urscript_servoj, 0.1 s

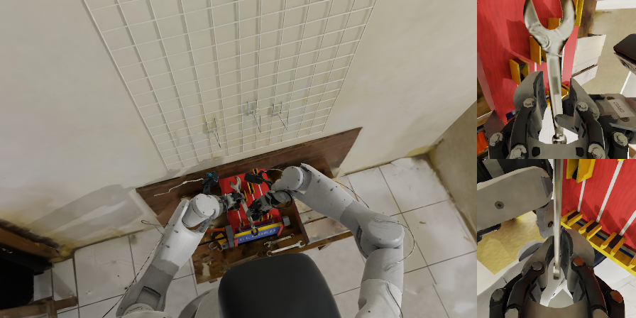R joints -23 -65 -8 -64 39 3 62, 394 13 220, -29 66 -69, 20 -66 -72, 6. L joints 78 -75 -62 -92 14 36 -46, 456 45 224, 41 -57 -71, 28 -66 69, 28. Camera 54 43 1481, 41 1 -91, 0 -100 -1
servoj([-0.4031, -1.1354, -0.1358, -1.1102, 0.6725, 0.0474, 1.0817]) # right
rq_move(242) # right
servoj([1.3580, -1.3071, -1.0745, -1.6018, 0.2481, 0.6273, -0.7969]) # left
rq_move(197) # left

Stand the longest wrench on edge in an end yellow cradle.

servoj([-0.3978, -1.1340, -0.1358, -1.1159, 0.6696, 0.0508, 1.0791]) # right
rq_move(255) # right
servoj([1.3598, -1.3025, -1.0735, -1.6070, 0.2513, 0.6338, -0.7986]) # left
